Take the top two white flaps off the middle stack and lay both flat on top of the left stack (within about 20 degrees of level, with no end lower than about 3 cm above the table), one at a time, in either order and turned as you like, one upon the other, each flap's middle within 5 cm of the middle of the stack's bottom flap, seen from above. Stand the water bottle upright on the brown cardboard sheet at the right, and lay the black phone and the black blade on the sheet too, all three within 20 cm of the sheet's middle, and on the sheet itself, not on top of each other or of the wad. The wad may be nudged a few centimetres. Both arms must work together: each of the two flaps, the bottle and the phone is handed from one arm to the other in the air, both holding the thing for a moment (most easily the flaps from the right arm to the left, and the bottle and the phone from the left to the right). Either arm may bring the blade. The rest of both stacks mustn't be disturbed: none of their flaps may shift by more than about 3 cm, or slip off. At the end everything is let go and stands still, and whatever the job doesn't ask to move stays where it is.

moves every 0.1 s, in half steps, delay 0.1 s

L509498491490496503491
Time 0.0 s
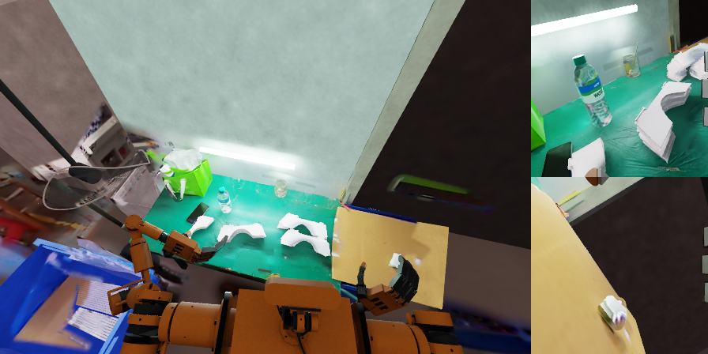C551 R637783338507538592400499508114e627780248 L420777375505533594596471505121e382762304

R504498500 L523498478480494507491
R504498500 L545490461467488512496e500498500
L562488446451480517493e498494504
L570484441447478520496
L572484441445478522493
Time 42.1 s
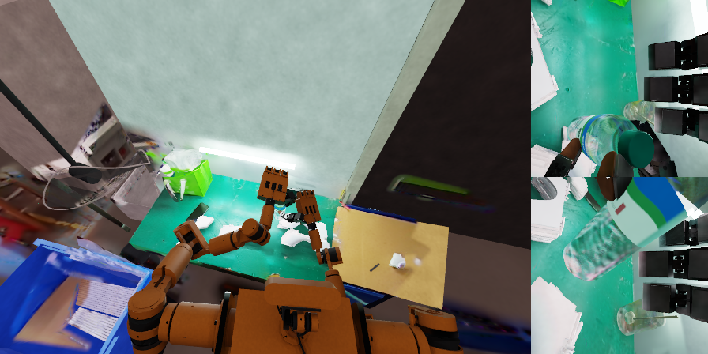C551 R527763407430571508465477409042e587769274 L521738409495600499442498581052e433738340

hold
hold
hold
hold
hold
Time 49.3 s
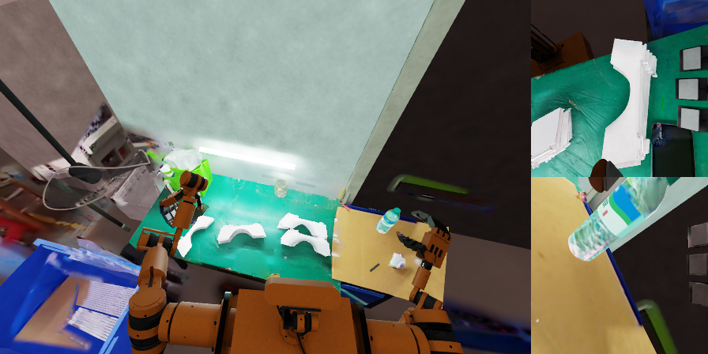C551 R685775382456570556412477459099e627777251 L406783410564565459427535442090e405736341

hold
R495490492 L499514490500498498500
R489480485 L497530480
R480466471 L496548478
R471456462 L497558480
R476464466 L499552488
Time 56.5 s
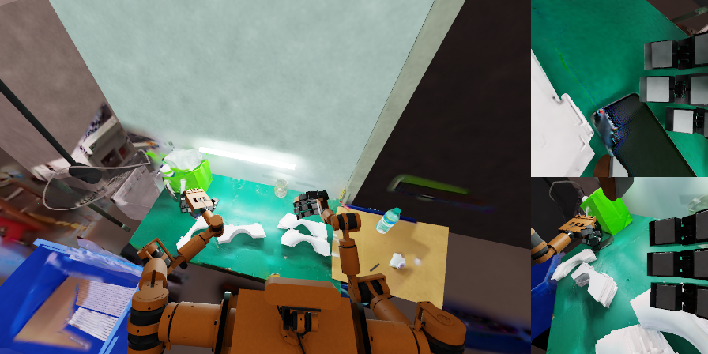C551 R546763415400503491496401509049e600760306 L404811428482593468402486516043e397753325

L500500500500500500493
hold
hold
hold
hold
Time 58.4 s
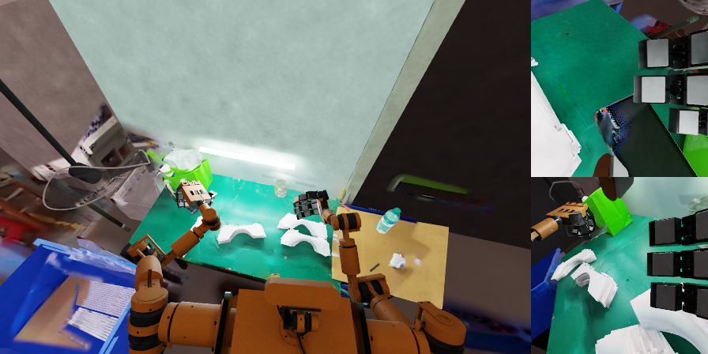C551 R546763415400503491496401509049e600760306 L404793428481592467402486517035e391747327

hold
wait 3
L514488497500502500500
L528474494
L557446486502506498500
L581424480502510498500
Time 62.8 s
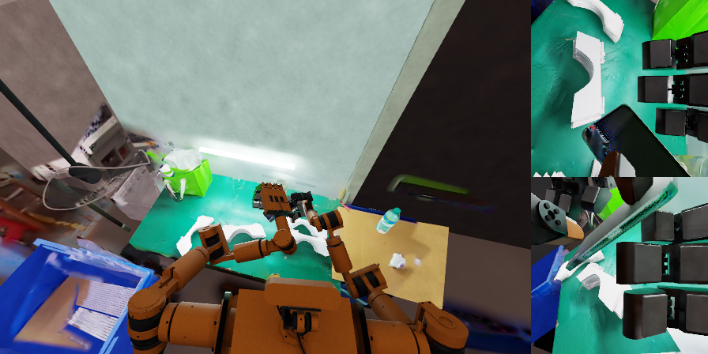C551 R528766413401504489495401510000e597757309 L513759401480596480415492552034e455736334

hold
hold
hold
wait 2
L502494496500500500520
L502490494500500500520
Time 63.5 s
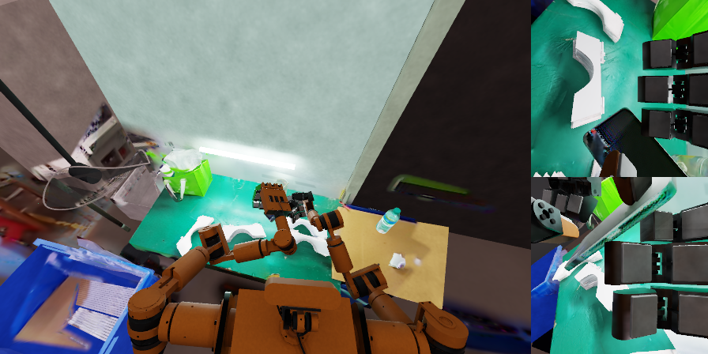C551 R529766413401504490495401510000e598757309 L513759401480596480415492552035e455736334

L509494491504496496520
L513502489505490492514
L519512489509484487517
L523520488511482485512
L518522493507488491505
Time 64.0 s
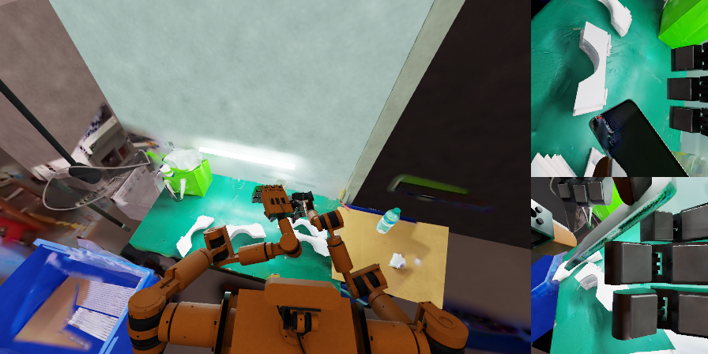C551 R529766413401504490495401510000e598757309 L517759399489598485410497544081e460736332

L510522497502496498500
L504518502
L502518504
L502510502
hold
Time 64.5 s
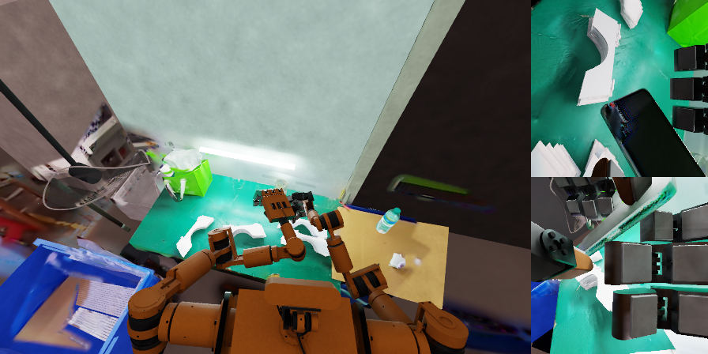C551 R529766413401504490495401510000e598757309 L519764398492599486409498541083e463735330

hold
hold
L498502504500498500487
L494502506500498500487
L496500506500498500495
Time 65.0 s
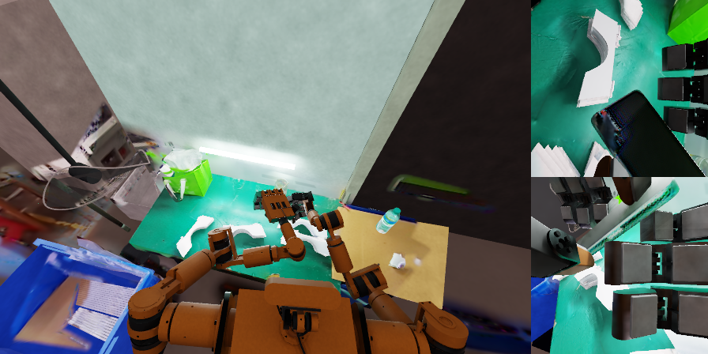C551 R529766413401504489495401510000e598757309 L518764398492599486409498541068e463735330

L496500504500500500491
L496500502500500500495
L496500504500500500491
L498500504500500500494
L498500502500500500492
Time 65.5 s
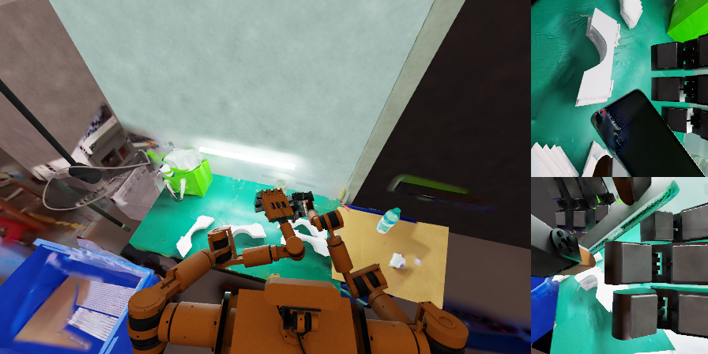C551 R529766413401504490495401510000e598757309 L518764399492599487409498541049e462735330

L498500502500500500494
L498500502500500500493
hold
hold
hold
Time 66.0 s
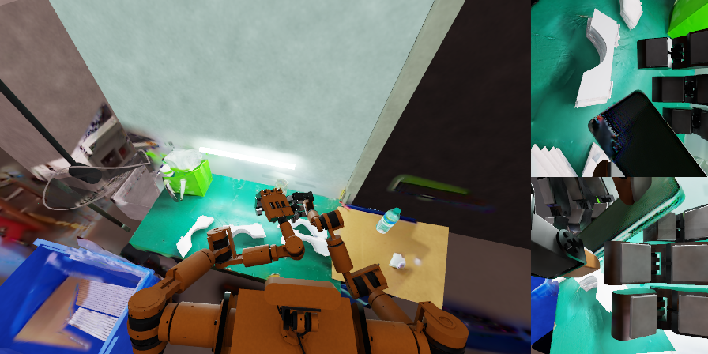C551 R529766413401503490496401510000e598757309 L518765399492599486409498541036e462735330

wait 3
R502500500500500500514
R502498500500500500508
R502496500500500500505
R504496500e521496515
R504496500500500500512e525496516
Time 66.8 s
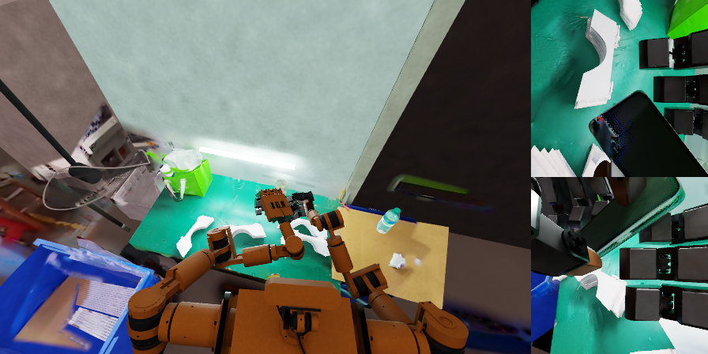C551 R529765413401504489495401510012e598757310 L517765399491599486409498541036e462735331

R502496500500500500510
R502498500500500500513
R502500500500500500510
hold
Re511496507
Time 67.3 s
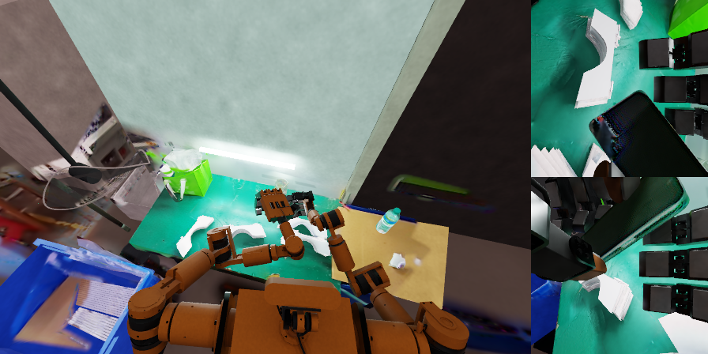C551 R529764413401503489496401509035e601757312 L517765399492599486409498541035e462735331

Re511496509
hold
hold
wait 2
R502500502506496500500
R504500502514490501500
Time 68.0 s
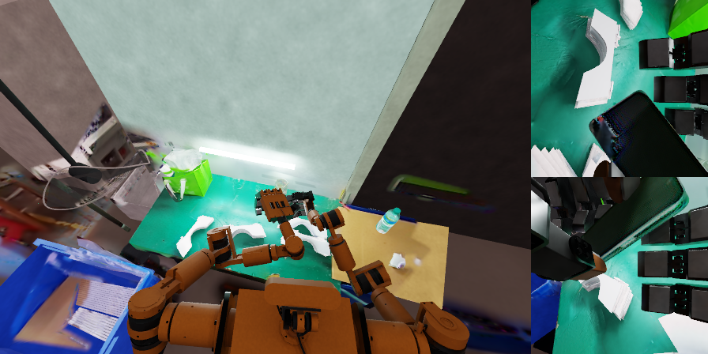C551 R529764413401503489496400509034e603757312 L517765399491599486409498541035e462735331

R506500504522484502500
R508504503526480502500
R510504505528480502500
R510504503528480502500
R508506503520486501500
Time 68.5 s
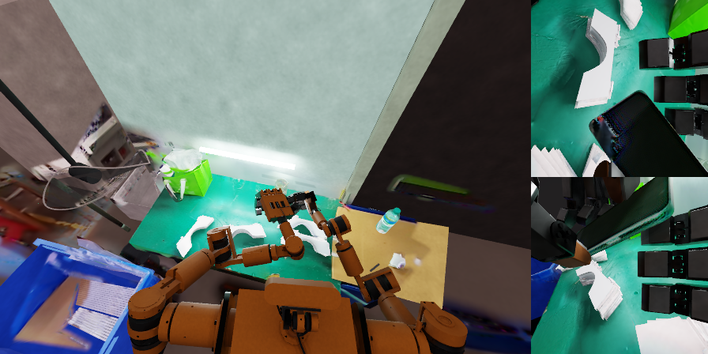C551 R530764414404506474498401486034e613763308 L517765399491599486409498541035e462735331

R504508504512492501500
R502506502506496502466
R500502500502498502466
hold
hold
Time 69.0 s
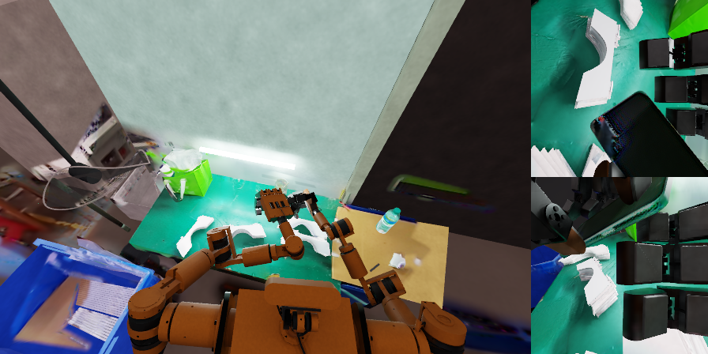C551 R531765414405507469500402478000e618765306 L517765400492599486409498541035e462735331

hold
L500500500500500500540
L500500500500500500540
L500500500500500500522
L500500500500500500508
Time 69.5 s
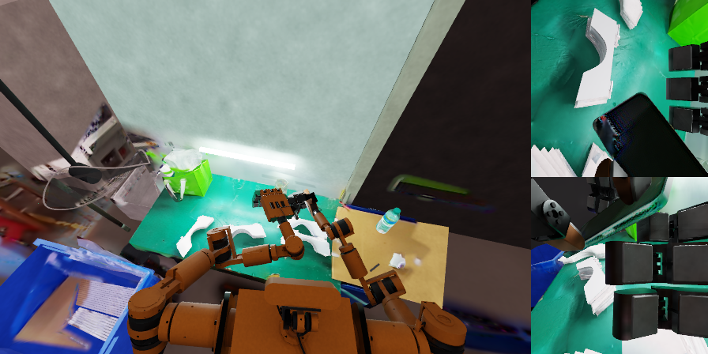C551 R531765414405508469499402478000e618765306 L517765400492599486409498541078e462735331

hold
hold
hold
hold
hold
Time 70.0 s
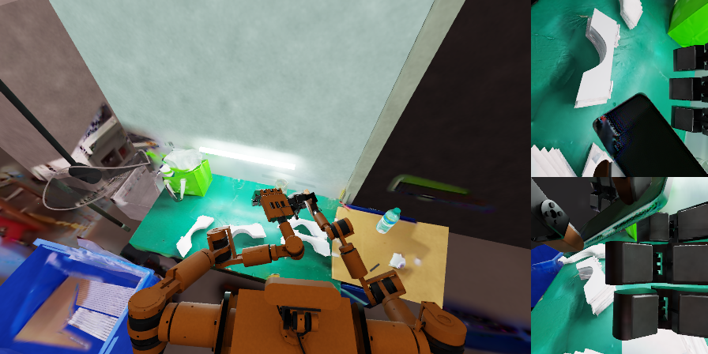C551 R531765414405508469499402478000e618765306 L517765400492599486409498541082e462735331

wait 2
L507494489500500500505
L513488479500500500505
L502474468
L487464459
L466464450
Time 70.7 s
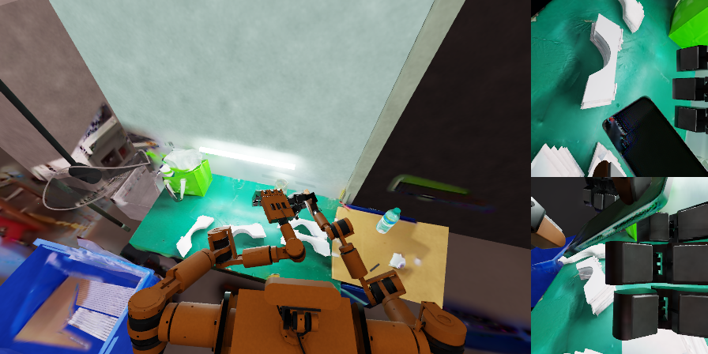C551 R531765414405508469499402478000e618765306 L518762396492599485409498541086e463735330

L448468445
L453478457
L466486470
L483494487
L496498496
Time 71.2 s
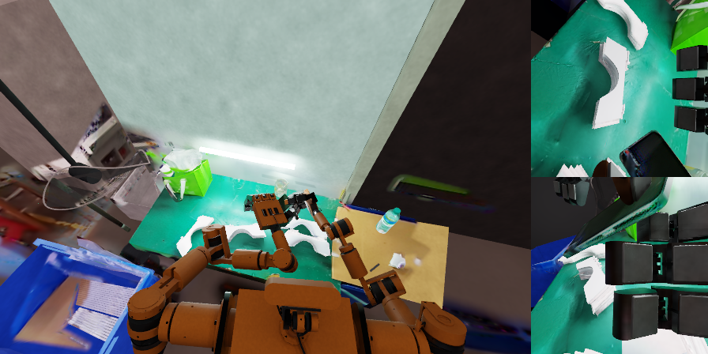C551 R531765414405508469499402478000e618765306 L509755384492599486409499541086e456735334

hold
hold
R516498499501496490500
R532494500501492480500
R570494491503482460500
R601496481506472443500
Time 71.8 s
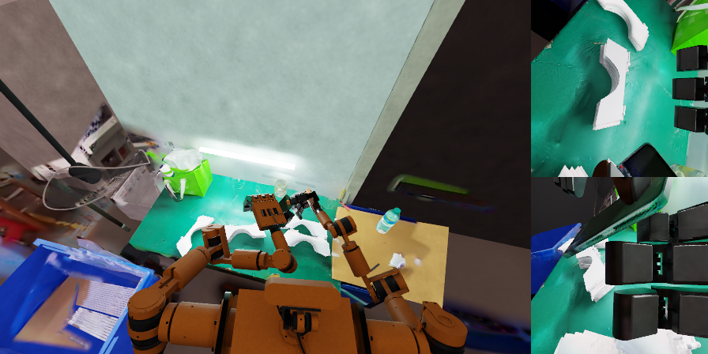C551 R534766414407515466492403478000e621763307 L508755383492599486409499541086e455736334

R624502463506464435500
R630510445503460434500
R630512435506458435500 L484508505504508500495
R630512433506456437500e578470497 L471516510506514500495
R630510433506454439500e565478487 L437538522512530501495
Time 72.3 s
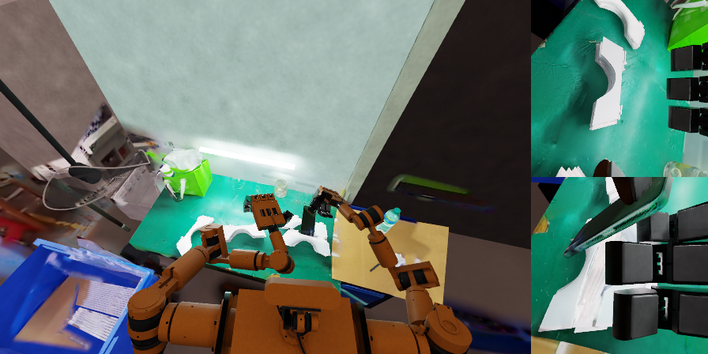C551 R569768401454566440447426460000e648751315 L506755385492599489410498544080e448736335

R628510433506452441500 L412552530516544503492
R628510437506448441500 L392564534518550505494
R630510441506446439500 L390564534520552503492
R631514447504440440500e544494471 L384566534520552505495
R629518453502436440500e534506466 L386564534521550507491e300420456
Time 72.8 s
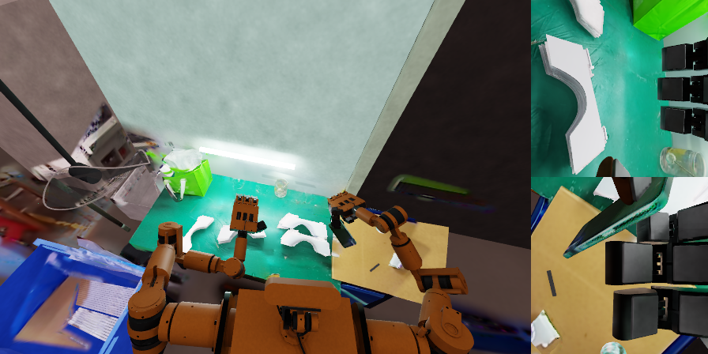C551 R603771385528576441443464426000e666744311 L484769392492599509436488576060e402738337

R617524460498434446500 L408568526517540507496e367438455
R612526466496430448500 L427568519515532507495
R590536474493430458500e526508464 L462570503508520503505
R573542479490432467500e512520465 L487570491504508504500
R549562479488448477500 L501558488
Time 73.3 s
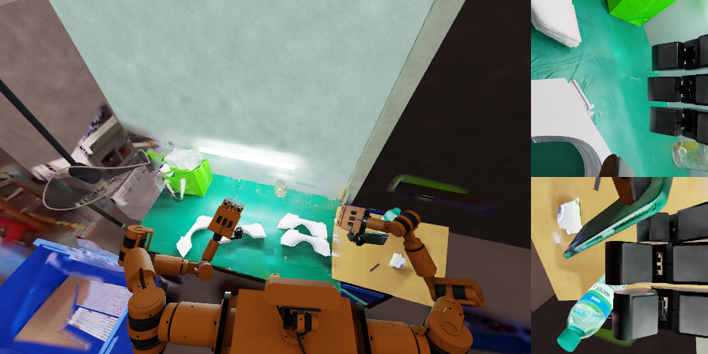C551 R632778377586547479487481403000e675744302 L466786397494597523460476589050e374729328

R531574482491460485500 L505544488
R517582491495478492500 L504522494
R506584496e490536465 L500506498
R502568498e484532473
R500554498
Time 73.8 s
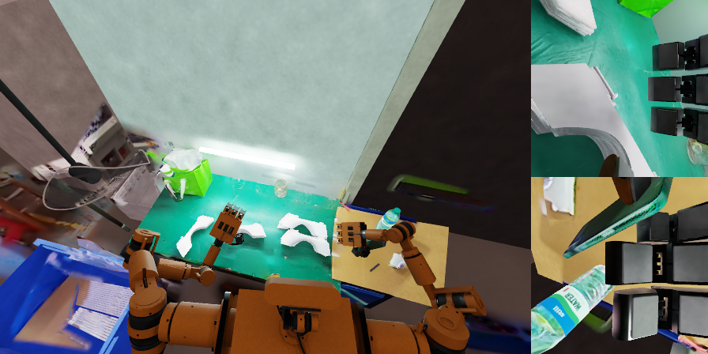C551 R638798373593537499508476403000e676750294 L467794395493597523462476589051e376734327

R500538498
R500524500
R498516502501500508514
R498512502499500518513
R498504506500500526514
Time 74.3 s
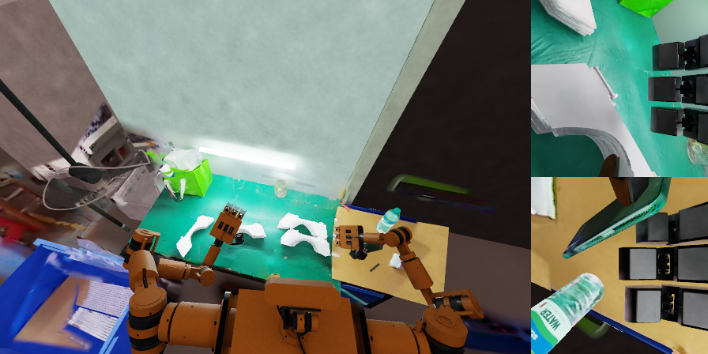C551 R638805374592539499509476403008e674753290 L467794395493597523462476589051e376734327

R499500514500500530506
R497500520500500530507
R496496524500500530500
R496498526500502526500
R496500528500502522500
